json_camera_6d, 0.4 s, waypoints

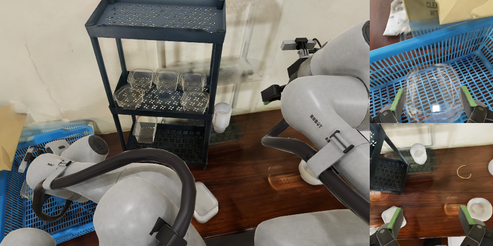R 269 -66 734, -11 20 97, 99 -10 13, 90. L -502 216 883, -77 46 45, -6 -75 66, 88. Camera 925, 0 -65 -76
{"right": {"position": [0.269, -0.066, 0.734], "rotation": [-0.126, -0.975, 0.185, 0.986, -0.102, 0.135], "gripper": 0.090}, "left": {"position": [-0.502, 0.216, 0.883], "rotation": [-0.640, -0.484, -0.597, -0.055, -0.746, 0.664], "gripper": 0.088}}

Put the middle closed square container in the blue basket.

{"right": {"position": [0.269, -0.066, 0.734], "rotation": [-0.126, -0.975, 0.185, 0.986, -0.102, 0.135], "gripper": 0.090}, "left": {"position": [-0.503, 0.235, 0.911], "rotation": [-0.632, -0.464, -0.620, -0.072, -0.762, 0.644], "gripper": 0.075}}
